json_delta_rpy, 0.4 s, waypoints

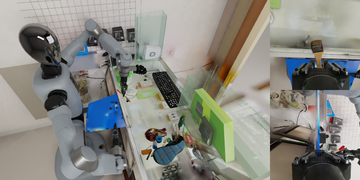R 298 -207 -6, 15 99 0, 0 0 100, 4. L 410 -21 93, -12 -15 -98, 10 -99 14, 23. Camera 255 -861 983, 20 68 -70, 96 -28 0

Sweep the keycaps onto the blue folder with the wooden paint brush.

{"right": {"position": {"x": -0.1, "y": 0.0, "z": 0.0}, "grip": 0.00}, "left": {"position": {"x": -62.5, "y": -14.3, "z": 4.7}, "rotation": {"roll": -1.8, "pitch": 9.9, "yaw": -0.9}, "grip": 0.00}}
